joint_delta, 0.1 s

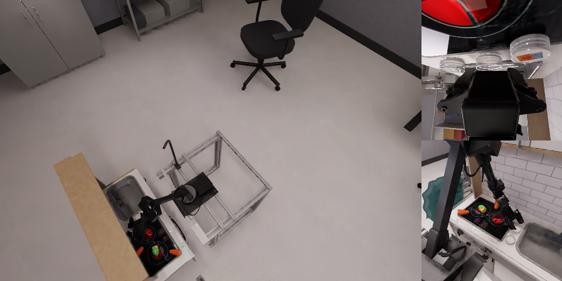R joints 7 39 21 124 -68 151, 289 -89 35, -18 -79 -59, 97 -23 1, 51. Camera 106 360 1350, -29 -40 -87, -80 59 0

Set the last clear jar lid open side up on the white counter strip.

R545484517425506495501
